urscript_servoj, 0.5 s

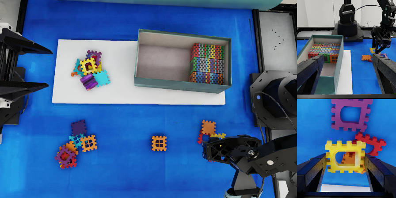R joints 38 1 42 -9 54 -51, -142 -247 43, 17 -1 -99, -8 100 -2, 46. L joints -1 -56 71 0 -16 -1, -2 188 297, -1 -100 2, -100 1 2, 61. Camera -130 10 655, 20 -5 -98, 1 -100 6
servoj([0.6665, 0.0246, 0.7287, -0.1545, 0.9362, -0.8855]) # right
rq_move(63) # right
servoj([-0.0121, -0.9832, 1.2375, 0.0024, -0.2765, -0.0232]) # left
rq_move(3) # left

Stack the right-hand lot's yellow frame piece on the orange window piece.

servoj([0.6705, 0.0056, 0.7155, -0.1503, 0.9412, -0.8947]) # right
rq_move(92) # right
